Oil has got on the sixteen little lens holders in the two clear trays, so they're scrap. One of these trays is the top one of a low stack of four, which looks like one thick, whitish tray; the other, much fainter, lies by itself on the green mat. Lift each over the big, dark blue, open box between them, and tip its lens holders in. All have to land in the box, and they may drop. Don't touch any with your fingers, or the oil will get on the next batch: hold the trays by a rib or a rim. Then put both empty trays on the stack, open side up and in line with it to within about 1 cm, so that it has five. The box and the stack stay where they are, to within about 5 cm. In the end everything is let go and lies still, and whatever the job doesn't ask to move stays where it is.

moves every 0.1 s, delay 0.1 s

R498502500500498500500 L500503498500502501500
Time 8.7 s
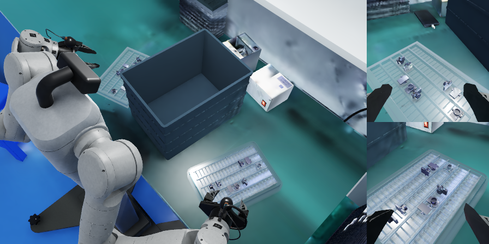C559 R543745330534558574591498459082e444728283 L409743475578556528534500406083e356728381

R497503500499495500500 L500505497500505501500
R493507501498490501491e507484475 L499512493500510502490e477485507
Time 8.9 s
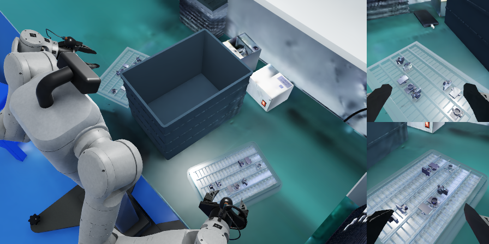C559 R543745330533558574592498461082e445727282 L409743475578556527532501405083e355728382

R489511501497485501491e510478467 L499517490500514503490e470480511
R485517499495481501485 L497525486499518506484
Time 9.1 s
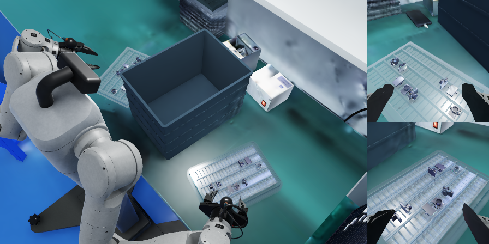C559 R541746331526559576595497469077e447724278 L410745474580556521524502403076e351726384

R484517500495479501489 L498526485499520506489
R484517500495479501484e523476473 L498526486500521506484e475478526
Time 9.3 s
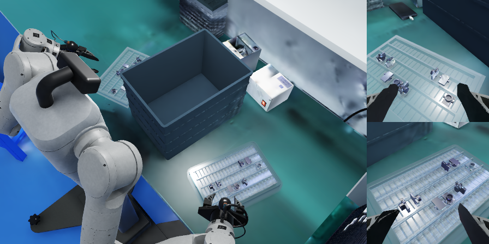C559 R538749331515562577599497484067e450720272 L409750471580560510510502401066e346722387

R484516500496479501489e525472471 L498526486500521506489e473474529
R482519498494478502484 L496528484499521507484
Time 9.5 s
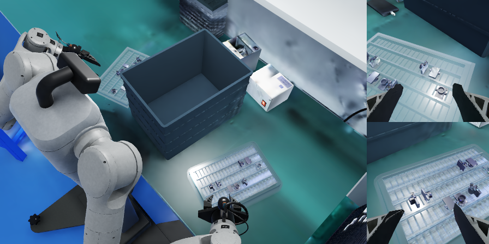C559 R535752332503564577600496500057e455716268 L410755468578562498495503400057e342719392

R483518499495478502489 L497527484499521507489
R485517501496479501486e530478485 L499526486500520506485e489480532
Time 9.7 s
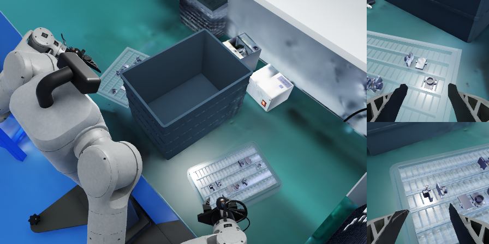C559 R531756331490567574599497516047e461712264 L409761464574566486480502402047e338715398

R486517502496481501491e531474485 L501524488500519505490e489477534
R486518501495485501490 L499524488499515505491
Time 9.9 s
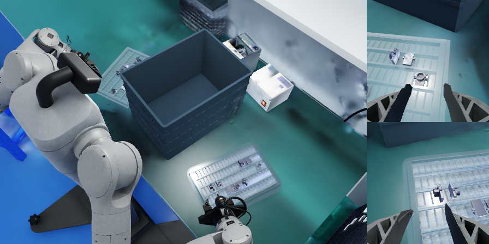C559 R528759332479568570595497531039e467708262 L409765462569568476466502406037e337711404

R489517503497489501494 L501520491500511503495
R494513504499494501500e515484494 L503514495500505501500e495486516
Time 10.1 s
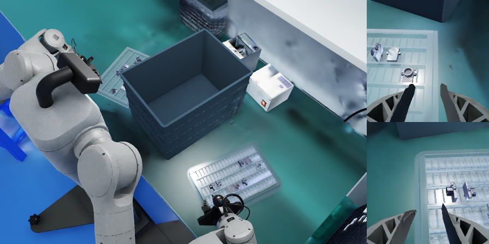C559 R525762332472570565592499540033e471705260 L409770459564570469456500410032e336709409

R497509503e513480492 L504509498e492481514
R496506498 L498506496
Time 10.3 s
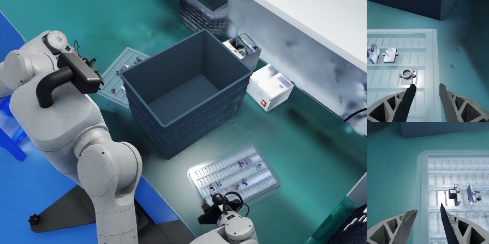C559 R525764334470570565590499543031e474702259 L411772459564570468455501411031e335707412

R498503498 L498503497
hold
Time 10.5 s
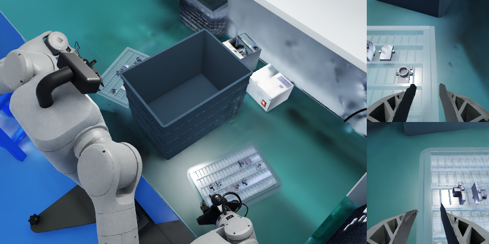C559 R524765333469570564590500544031e475700258 L410773459563570468454500411031e334704413

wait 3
R500504501 L500504500
R500508503 L501508500
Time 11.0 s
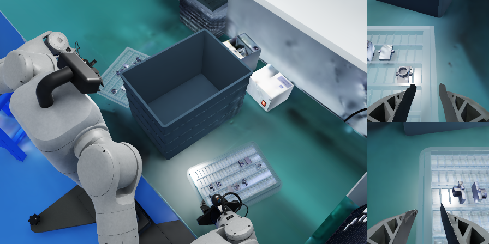C559 R524765333469570564590500543031e475700258 L410774458563570467454500411031e334704413

R500514502499499500500e511487497 L501513500e498490512
R500517501e514484496 L501515501e498488514
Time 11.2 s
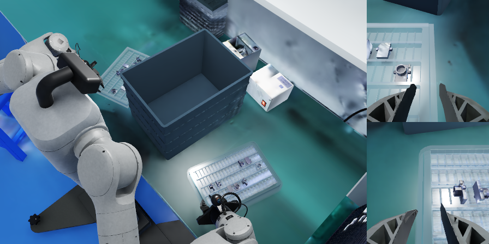C559 R524767334469570564590500543031e476699258 L411775459564570468454500411031e334704414

R497517498 L496515499
R497514498 L498513499
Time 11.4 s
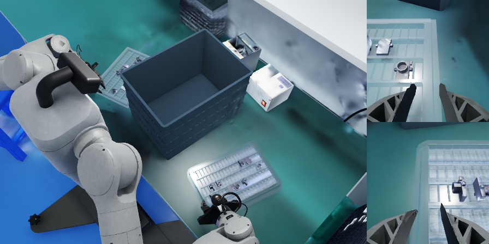C559 R524771334469571563590500544031e479697258 L411778459563570467454500411031e334702416

R500508500 L501508501
R501505500e507491498 L501505501e500495507
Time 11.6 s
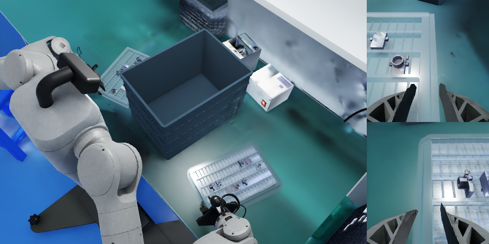C559 R524773334468571563590501544031e480696258 L410781458563570467454500411031e334702417

R501503500500500499469e506491498 L500502501501501500469e499494506
R498503498500500500469 L498501499500501501469
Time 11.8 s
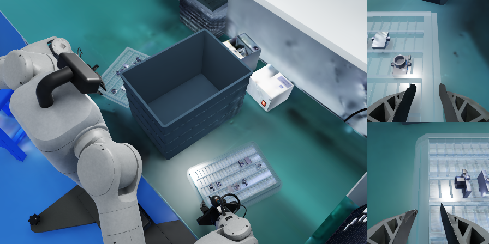C559 R524774335469571564590500544024e481695258 L411781459564570468454501411024e334701418

R498501499500500500484 L499501500500500501483
R499501499500500500492 L499501500500500501491
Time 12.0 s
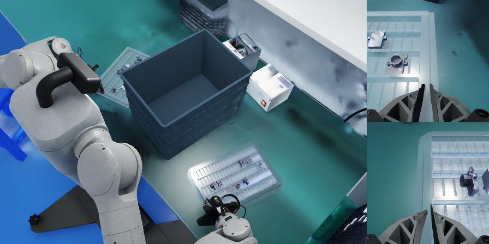C559 R524774334469571564590500544009e481695258 L411781459563570467454500411010e334701418

R499501499500500500492 L499501500500500501490
R499501499500500500492 L499501500500500500490
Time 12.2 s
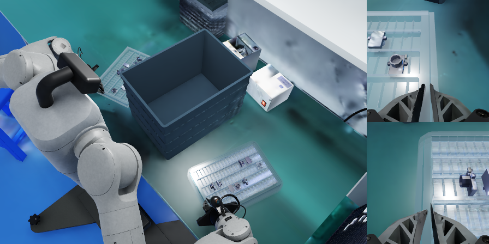C559 R524774334469571564590500544009e481695258 L411781459563570467454500411010e334701418

R499498499 L499498500
R499494499 L499495500
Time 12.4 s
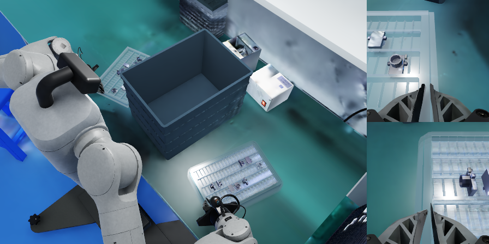C559 R524774334469571564590499544009e481695258 L411781459563571467454500411010e334701418

R500488500 L500489500
R501484502e502489496 L501484500
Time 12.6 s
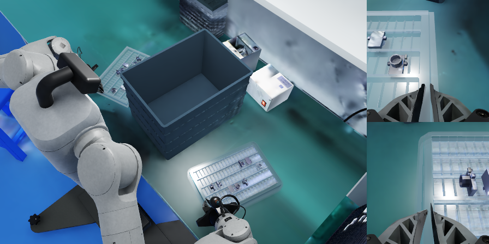C559 R524772333469571563590500544009e481694257 L410780459563571467454500411010e333700418

R501483502e502488496 L501482500e494487502
R500484501 L501483499e494485503
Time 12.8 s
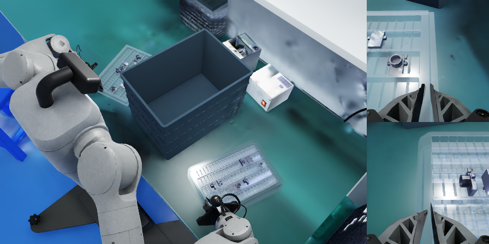C559 R524770334469571564590500544009e480692256 L410777459563571467454500411010e333699418

R499488501 L500488499
R500492502 L501492499
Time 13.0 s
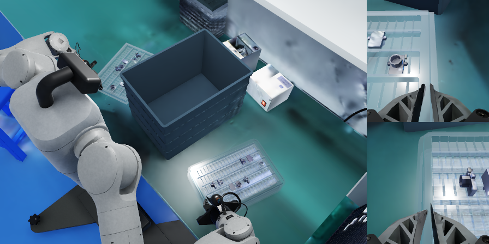C559 R524767334469571563590500544009e480691256 L410774459563571467454500411010e332696418

R500496501e503493499 L501496500
R500497502e504494499 L501497500
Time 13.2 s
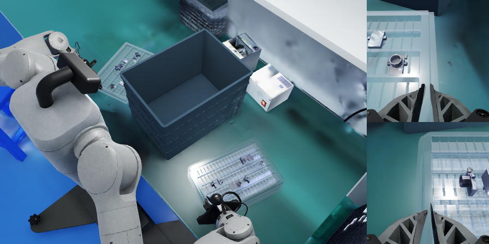C559 R524766334469571563590500544009e480690256 L410773459563571468454500411010e331695418

R499498501 L501498500
R500498502 L501498500
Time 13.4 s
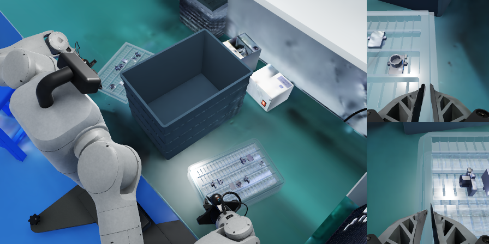C559 R524766334469571563590500544009e481689255 L410773459563571467454500411010e331695418

R500498502 L501498500
R500498502 L501498500
R501499501
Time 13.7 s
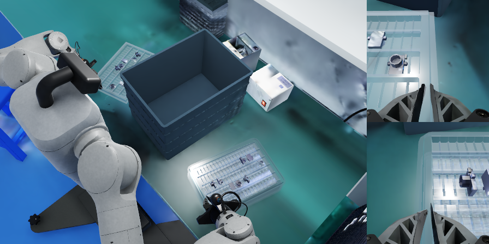C559 R524766334469571563590500544009e481689255 L410773459563571467454500411010e331695418

hold
hold
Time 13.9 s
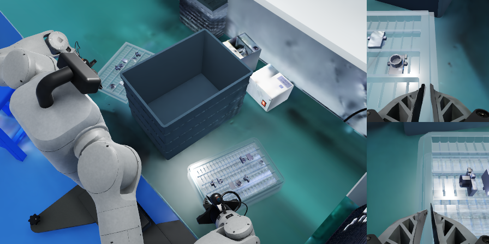C559 R524765334469571564590500544009e480689255 L410773459563571467454500411010e331695418

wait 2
R502491508499506499492
R503483517499513498492
R505472526501517498492
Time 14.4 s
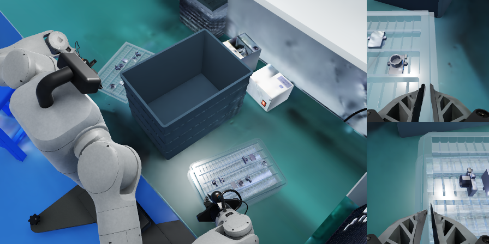C559 R525763336474572565593499538009e478690255 L410773459563571467454500411010e331695418

R507467531503519499492
R512459535507519498492
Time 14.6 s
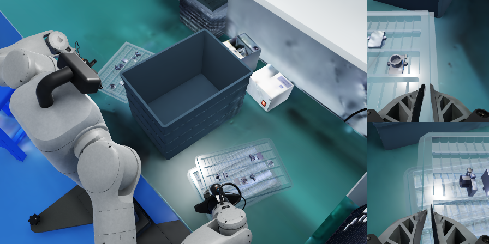C559 R527758342484571568597499524009e473691254 L410773459563571467454500411010e331695418

R515456536509519498492
R518451539512517499492
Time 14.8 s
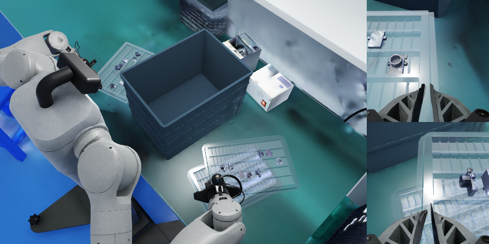C559 R529750349495568573599497510009e470693254 L410773459563571467454500411010e331695418

R518448541514515499492
R518448544513511499492
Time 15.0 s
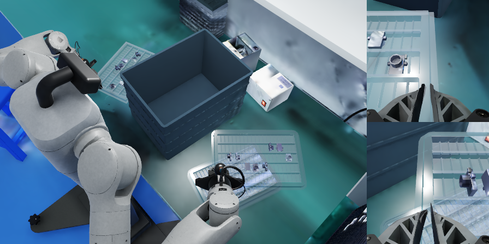C559 R533740357505561579600497496009e468697255 L410773459563571467454500411010e331695418

R514450548513507500492
R508453552511502500492e531521518
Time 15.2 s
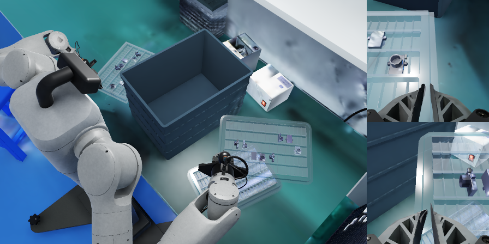C559 R537729366511553584599498488009e471701258 L410773459563571467454500411010e331695418

R502456555509498499492e539516520
R493457557507494498492
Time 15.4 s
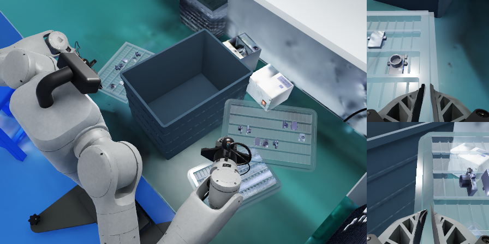C559 R539718379512546588599500487009e480705263 L410773459563571467454500411010e331695418

R484461556505490498492
R472466552503486498492
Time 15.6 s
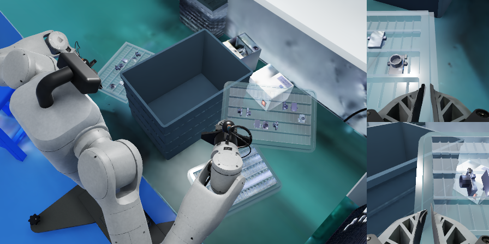C559 R537712388508543590600500491009e487705266 L410773459563571467454500411010e331695418

R465470547501484498492
R458477538500483498492
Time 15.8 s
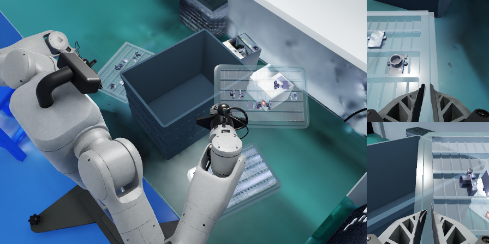C559 R530705398498541591600499502009e497701269 L410773459563571467454500411010e331695418

R453481532500482498492
R446485524499480500492
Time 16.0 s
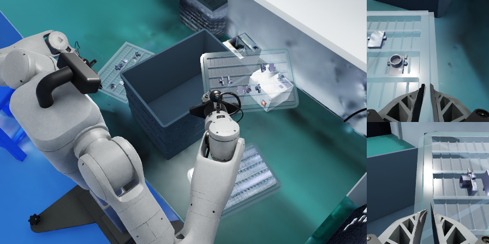C559 R521701406487541590599499514009e506696273 L410773459563571467454500411010e331695418

R442486518499478500492
R440489510500478501492
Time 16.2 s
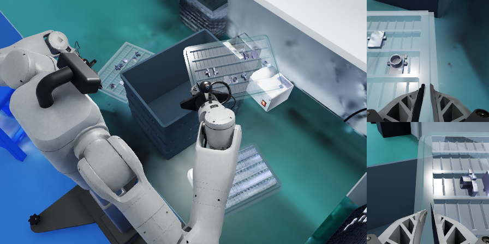C559 R509698410474542587596499529009e511694277 L410773459563571467454500411010e331695418

R440491505500478503492
R446494498499481507492
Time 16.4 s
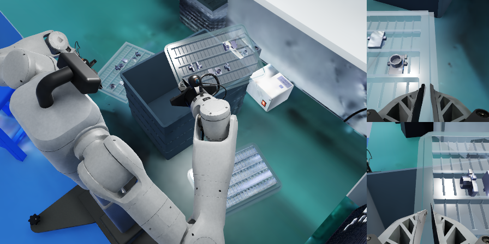C559 R497697411460541582590501544009e514695283 L410773459563571467454500411010e331695418

R452494495499484509492
R463496492498489513492
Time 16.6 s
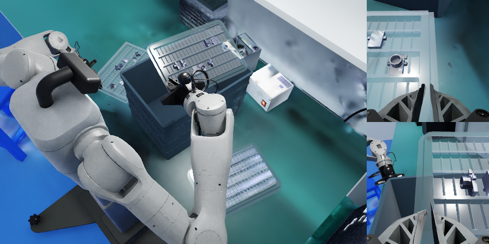C559 R487695410447539575583506555009e516698287 L410773459563571467454500411010e331695418

R469496491498492516492e498503499
R481496491497496519492e495501493
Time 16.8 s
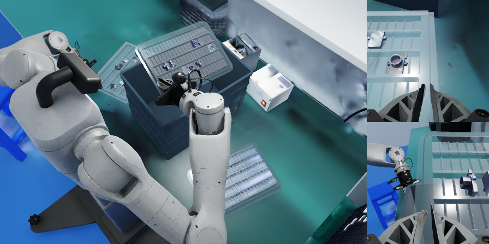C559 R479694409438534571578516561009e516700288 L410773459563571467454500411010e331695418

R489496493496500520492
R499494496496503521492
